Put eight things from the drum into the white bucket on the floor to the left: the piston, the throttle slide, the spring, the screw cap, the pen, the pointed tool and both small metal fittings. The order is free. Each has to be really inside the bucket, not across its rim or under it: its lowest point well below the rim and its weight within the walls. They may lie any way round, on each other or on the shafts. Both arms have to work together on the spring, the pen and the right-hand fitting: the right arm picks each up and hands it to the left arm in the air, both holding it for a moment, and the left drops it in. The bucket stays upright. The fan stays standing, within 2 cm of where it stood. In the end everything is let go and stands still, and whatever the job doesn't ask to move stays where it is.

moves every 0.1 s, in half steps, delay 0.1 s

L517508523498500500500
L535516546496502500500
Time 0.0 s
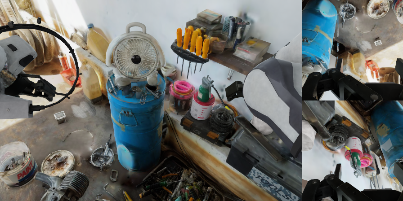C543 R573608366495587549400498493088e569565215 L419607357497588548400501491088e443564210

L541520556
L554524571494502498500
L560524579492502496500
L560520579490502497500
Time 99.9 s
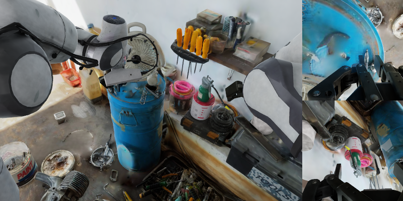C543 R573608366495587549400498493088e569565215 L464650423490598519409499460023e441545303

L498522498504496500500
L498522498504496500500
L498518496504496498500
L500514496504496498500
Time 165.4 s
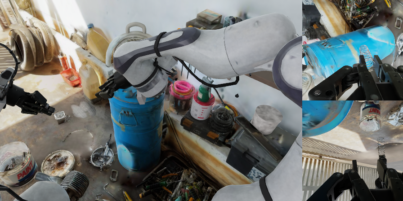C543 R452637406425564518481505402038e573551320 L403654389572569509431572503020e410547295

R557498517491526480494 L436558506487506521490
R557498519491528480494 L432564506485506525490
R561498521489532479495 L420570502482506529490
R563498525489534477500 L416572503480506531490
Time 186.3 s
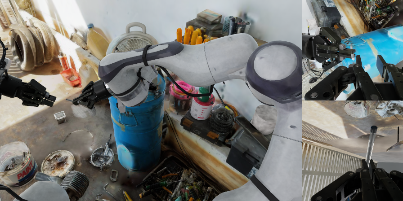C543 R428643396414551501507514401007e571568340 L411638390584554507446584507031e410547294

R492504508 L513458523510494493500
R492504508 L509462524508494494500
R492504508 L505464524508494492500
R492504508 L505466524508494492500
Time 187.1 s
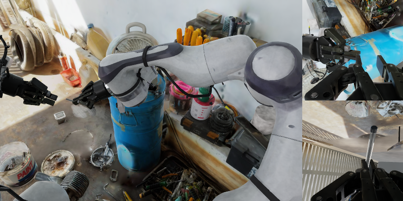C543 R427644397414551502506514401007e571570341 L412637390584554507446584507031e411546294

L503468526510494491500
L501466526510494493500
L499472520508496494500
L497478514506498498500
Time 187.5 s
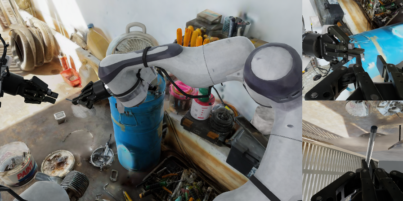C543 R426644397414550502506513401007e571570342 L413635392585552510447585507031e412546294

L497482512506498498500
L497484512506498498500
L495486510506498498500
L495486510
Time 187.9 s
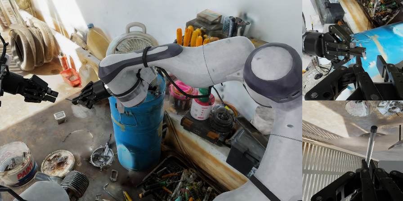C543 R426644397414550502505513401007e571570342 L413635392585552511447585507031e412546293

L495488510
L497488510
L497488510
L497488510
L497488510
L497488510
L496488508
L496492504
L496494502
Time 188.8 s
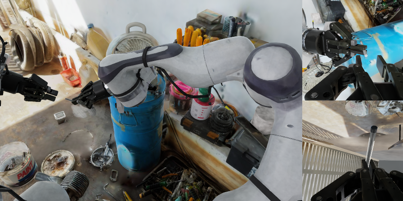C543 R426644397414550502505513401007e571570342 L413633393585551512448585508031e412546293

L498496502
hold
hold
hold
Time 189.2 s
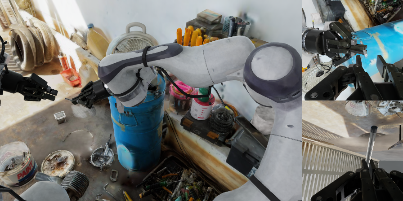C543 R426644397414550502505514401007e570570341 L413633393585551512448585508031e413546293

R502504498
R502504498
R502504498
R502504498
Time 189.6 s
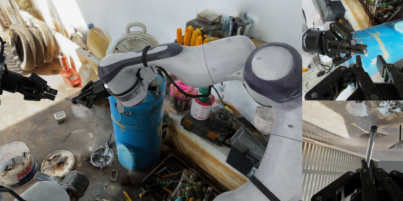C543 R426643397414550502505514401007e570570341 L413633393585551512448585509031e413546294

R502504498
R502504498 L516512505
R502504498 L531520508
R502504498 L530522506
R502504498 L532528506
L530530506
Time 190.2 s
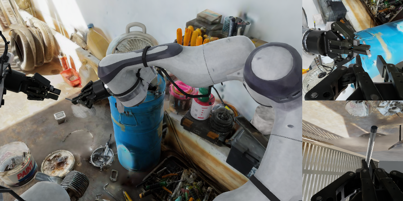C543 R426644397414551502505513401007e570570341 L417634394586550511449585510031e413546294

L528530504
L522526503
L520524503
L518522503
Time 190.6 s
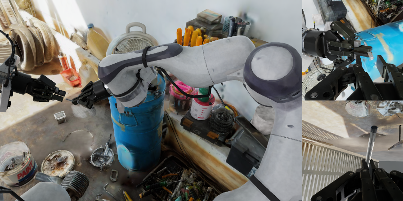C543 R427644397414551502505513401006e570570341 L420636395586550511449586510031e414546295

L520522503
L518522503
L518522501
L518520501
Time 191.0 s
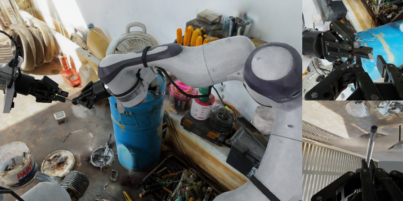C543 R427644397414551502505513401007e570570341 L422637395586550511449586510031e414546295

L514518501
L510516499
L508514500498498504469
L506512500500498504469
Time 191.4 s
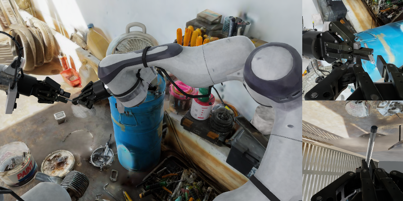C543 R427644397414551502505513401007e570570341 L423638395586550511449586509024e414546295

L506512500500498504470
L506510498498498504483
R500504496 L512504495498500502495
R500504496 L510504495498500502495
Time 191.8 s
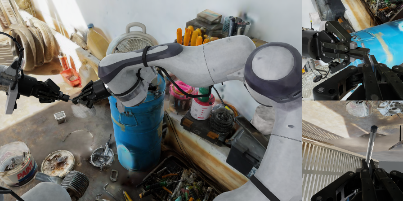C543 R427644397414551503505514401006e571570341 L422639396585551512448585509006e414546295

R500504496 L510504495498500502495
R500504496 L510504495
R498504496 L510504495
R498504496 L510504495
R498502496 L510504495
R498502498 L510502495
L510502495
R496498496 L508500496
R494498496 L506498494
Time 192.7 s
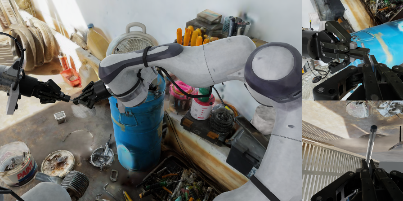C543 R428644397414551503505514401007e571570341 L423640396585551512448585509006e415546295

R494498496 L506498494
R494496496 L506498494
R494496496 L506498494
R494496496 L506498494
R494496496 L504498494
R494496496 L504498494
R494496496 L504496496
R494496498 L504496496
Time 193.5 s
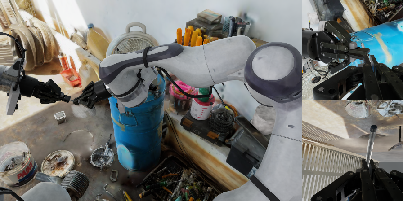C543 R427644397414551502505513401006e571570341 L423640396585552513447584509006e415545295

R494496498 L504498496
R494496498 L506498498
R494496498 L506498498
R494496498500500500519 L506498498
R494496498500500500519 L506498498
R494496498500500500519 L506498498
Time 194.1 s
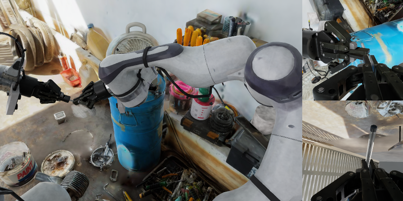C543 R427644397414551502506513401018e571570341 L424640395585552512447584509006e415545295

R498498502500500500506 L496500500
R502498508 L486500501
R505498512 L484500501
R505498512 L484500501
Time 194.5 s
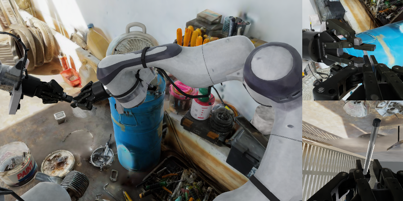C543 R426644395414551501506513401025e570570341 L425640395585552511447585509006e416545295

R505498512 L490500503
R505498512 L494498502
R505498512
R505498512
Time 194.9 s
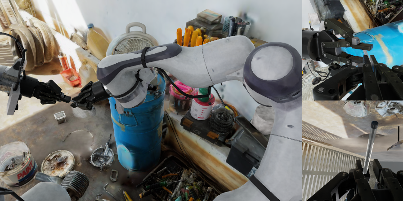C543 R426644396414551501506513401025e570570341 L424640395585552512447585508006e416545294

R531484510
R556470507
R572460502
R584464497496506496500 L474516505
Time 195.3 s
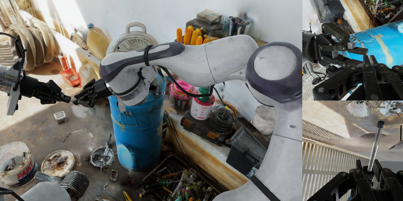C543 R432640399413550503504514401025e574567339 L424640395585552512447585508006e415545294

R590476497494514492500 L450536505500500502495
R584486493489516489500 L434548508
R572496492487520487500 L422566510501500510495
R562498495487522485500 L417578515503500516495
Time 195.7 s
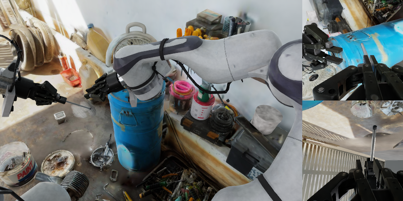C543 R442637401415552508497509401025e580563333 L417642394584553515446584506006e413546295

R556500497487526485500 L415584517503500520495
R544500496491520486500 L435568516505502516495
R542502498491522486500 L435566516505502520495
R544502504491524486500 L431570516505500526495
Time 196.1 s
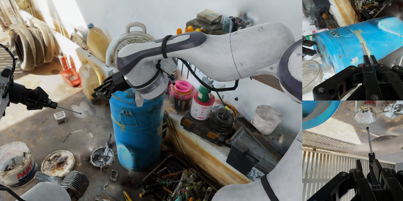C543 R448637402419557513487503401025e579557327 L406650396579559518439580503006e409548296

R546502507489528487500 L421578514504498530495
R538500506491522488500 L439566511503502524495
R538500506491524486500 L438570509503502526495
R540502508491526486500 L434574510504500530495
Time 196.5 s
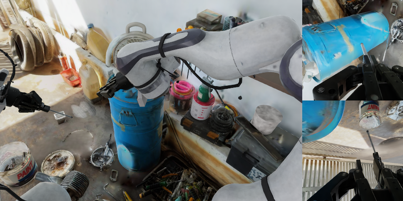C543 R453637404424562518475498403025e576552321 L396657397570568523430572500006e408549297

R545502510489528485500 L424582510504498534495
R538504508493522486500 L444570507501502526495
R540504508493524484500 L444572503502502528495
R543506510489526485500 L436574506502500530495
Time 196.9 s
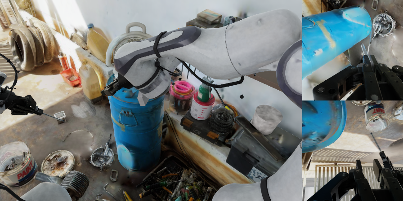C543 R457637406429566524463494407025e571548315 L386663398559576527422562497006e407550298

R545506512487528485500 L428580506502498534495
R545504512487530483500 L424584504500496536495
R543502512487530483500 L422586504500496538495
R539502510487530483500 L424584506500498538495
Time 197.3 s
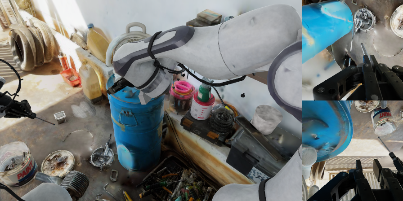C543 R463638409437572528449489414025e565544308 L374671399544584531413548492006e406551299

R537500510487528483500 L424582506500498538495
R537500512487528481500 L422582508500496536495
R537500512487528483500 L420582508498496536495
R526498507491518486500 L446566505497500526495
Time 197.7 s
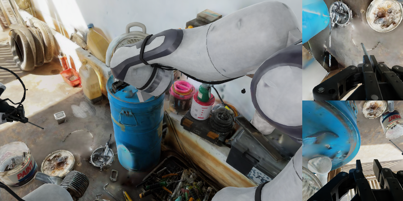C543 R469638411449580532434488426025e558542302 L360681400525590535406531486006e404553302

R524498507491516488505 L446566507497500526495
R527500509489518489505 L438566509498498528495
R531502510487522487500 L427572512498496532495
R523502509489516491500 L445564511497496524495
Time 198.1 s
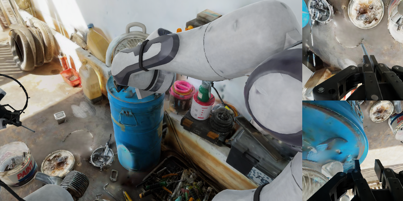C543 R474638413457584534425487435030e557541300 L350687400511593536403519482006e402556305

R523502509489516491500 L443568513497498522495
R523502509489518489500 L435568518497498522495
R527502511487522487500 L421572520497496526495
R520502507489516489500 L437564522497498520495
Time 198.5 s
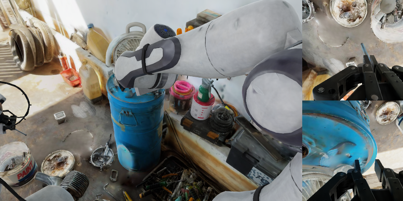C543 R477638415464587534418488444030e557541300 L342692399501593536403510478006e399560308

R521502509487516489500 L439572523497500516495
R525504509487518489500 L437578526499502514495
R529504512485522487500 L427584524499502514495
R521506509489516491500 L441576521499504510495
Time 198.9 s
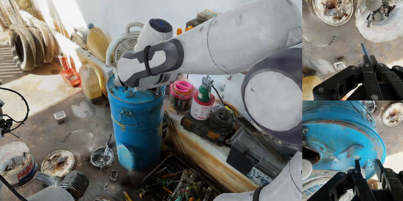C543 R482638416472590532412489455030e557542301 L333698400494593536403504475006e395566313

R521506511487516491500 L447586521498506508495
R521510513487516489500 L449592523498506506495
R525512515485520487500 L445602521498508506495
R515512513487514491500 L455590519498508504495
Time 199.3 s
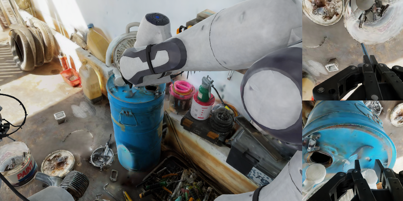C543 R487637418481593530406492466030e557542301 L326707401492593536404502473006e390574316

R515516517486514493500 L467600516498510504495
R517520519484516493500 L479608515498510506495
R521524525481520491500 L487618515500512506495
R511526523486514493500 L491602515500512506495
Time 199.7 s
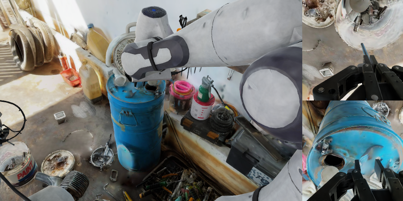C543 R492636419489596527402495478030e557542302 L321718402492593535404502472006e386583319

R512528527484516493500 L495606516500510504495
R518532529482518493500 L497608516500510504495
R522532529481520491500 L499610516500510504495
R530532534479522491500 L501608516502510504495
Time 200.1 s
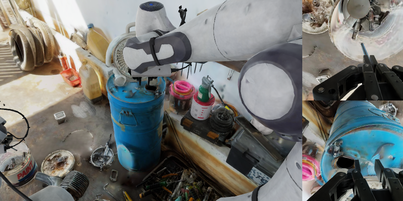C543 R498636421498598522400499493030e558544306 L321732401492594534404502472006e382593321

R530532536481522491500 L501600516502512506495
R528532536481520491500 L501588516502512506495
R518534533484514493500 L501570514502510504495
R512534529488506495500 L501556514502510504495
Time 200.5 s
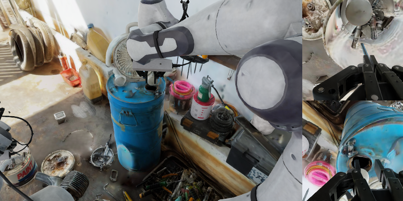C543 R504636424504599516400503505030e559545311 L321740402492594534404501472006e381600323

R507534526490500497500 L503546514502510504495
R507534522492498498500 L505542512502510504495
R507534520494496498500 L507542510502510504495
R507532518494496498500 L507542510502512504495
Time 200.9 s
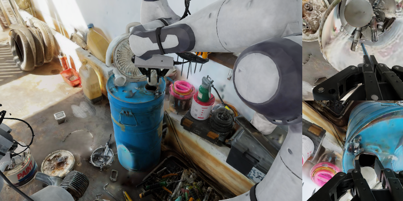C543 R507637426505599514400504508030e559547313 L320743402491594534404502472006e380603323

R507532518494496498500 L507544510502512504495
R509532520494496498500 L507544510500510504495
R503532516494494498500 L506540508500510504495
R499534514494494498500 L506536508500510504495
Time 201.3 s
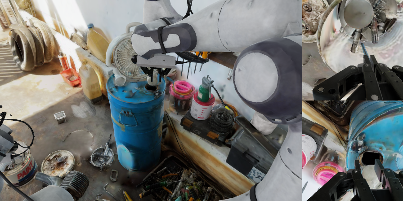C543 R509637428505599514401504510030e560547314 L320745402492593535404502472006e380605323

R495534512494492498500 L508532508500510504495
R493532510494492498500 L508530508500510504495
R493532510494492498500 L508530508500510504495
R493532510494492498500 L508530508500510504495
R493532510494492498500 L508530508500510504495
R493532510494492498500 L508530508500510504495
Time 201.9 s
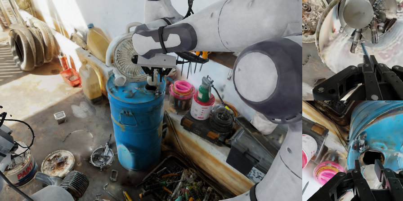C543 R510637428506599513401504510030e560547315 L320745403491593535404502472006e380606323

R491530511494494500500 L510530507500510504495
R490524509494494500500 L508528506502508504495
R494516504 L504520506502506502495
R496506502 L502512504
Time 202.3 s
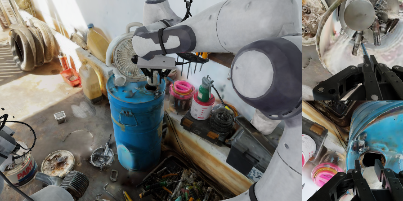C543 R509641429506599511400505508030e560549317 L321748403491593535403500475006e379608323

L500506502
L500504502
R500502496 L502506502
R500502496 L504506502
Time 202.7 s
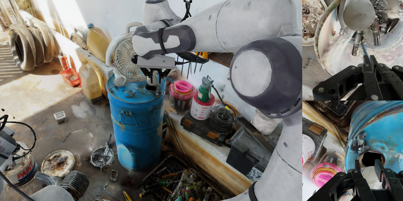C543 R508641430506599511400505508030e560549318 L320748403491593535403500475006e379608323

R500502496 L504506502
R500502496 L504506502
R500502496 L504506502
R500502496 L504506502
R500502496 L504506500
L502506500
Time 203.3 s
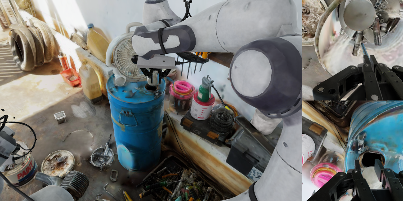C543 R508641429506599511400505507030e560549318 L321748403492593535403500476006e379609323

hold
hold
hold
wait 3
L500500500500500500517
